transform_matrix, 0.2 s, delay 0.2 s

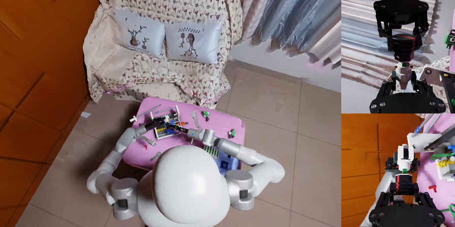R 370 30 229, 42 84 -34, -9 -33 -94, 35. L 430 64 211, 32 -93 21, -12 -25 -96, 28. Camera 46 33 1262, 37 -1 -93, -7 -100 -2
right matrix: 0.902 -0.086 0.424 0.370 -0.427 -0.333 0.841 0.030 0.069 -0.939 -0.337 0.229; gripper: 0.035
left matrix: -0.941 -0.121 0.316 0.430 -0.279 -0.255 -0.926 0.064 0.193 -0.959 0.206 0.211; gripper: 0.028

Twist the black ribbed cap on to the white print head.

right matrix: 0.901 -0.089 0.424 0.381 -0.429 -0.328 0.841 0.034 0.064 -0.940 -0.334 0.226; gripper: 0.000
left gripper: 0.000
